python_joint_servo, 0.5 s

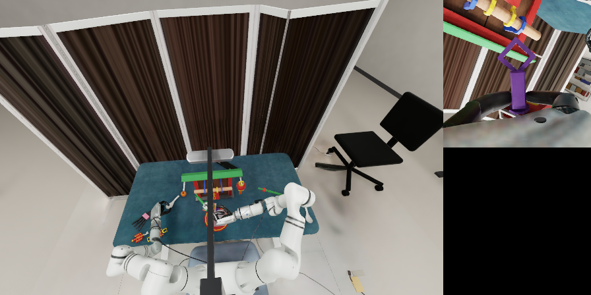R joints 76 -52 -6 -108 -125 56 -91, 310 20 338, 85 50 -14, -52 76 -40, 15, tips 3 106 104, -9 121 136, -14 82 80, -29 82 69, -48 84 66. L joints -23 -86 -14 -81 53 64 -13, 442 342 119, 48 -76 -43, 85 52 3, 22, tips -5 98 109, 14 116 136, 14 82 76, 29 81 63, 47 85 58. Camera -106 -20 1255, 69 -2 -73, -7 -100 -4
right.servo_j([1.332, -0.909, -0.104, -1.889, -2.174, 0.971, -1.585])
right.gripper.move(0.015)
right.move_thumb(0.003, 0.106, 0.104)
right.move_index(-0.009, 0.121, 0.136)
right.move_middle(-0.014, 0.082, 0.080)
right.move_ring(-0.029, 0.082, 0.069)
right.move_little(-0.048, 0.084, 0.066)
left.servo_j([-0.404, -1.493, -0.253, -1.410, 0.920, 1.120, -0.231])
left.gripper.move(0.022)
left.move_thumb(-0.005, 0.098, 0.109)
left.move_index(0.014, 0.116, 0.136)
left.move_middle(0.014, 0.082, 0.076)
left.move_ring(0.029, 0.081, 0.063)
left.move_little(0.047, 0.085, 0.058)

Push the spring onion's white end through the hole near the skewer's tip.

right.servo_j([1.231, -0.909, -0.079, -1.801, -2.240, 1.007, -1.836])
right.gripper.move(0.000)
right.move_index(-0.009, 0.120, 0.136)
left.servo_j([-0.520, -1.715, -0.367, -1.211, 0.581, 1.203, 0.073])
left.gripper.move(0.027)
left.move_thumb(-0.005, 0.099, 0.108)
